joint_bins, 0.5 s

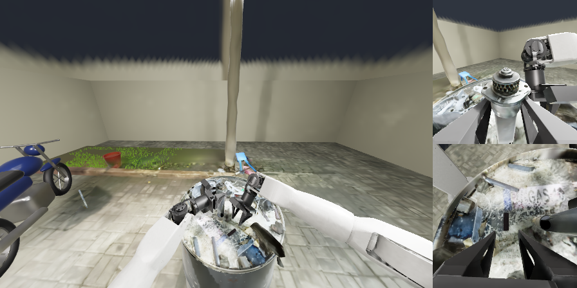R joints -61 -37 69 85 -12 -7 86, 567 -43 59, -34 46 -82, 82 58 -1, 42. L joints 17 28 -23 -106 33 17 26, 628 31 176, 57 -82 1, -82 -57 -1, 47. Torso joints -272. Base. Camera 143 60 608, 94 -1 -34, -1 -100 0

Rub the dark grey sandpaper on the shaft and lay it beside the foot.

124 129 142 128 124 128 117 117 137 133 125 141 135 121 155 2 128 128 128 128
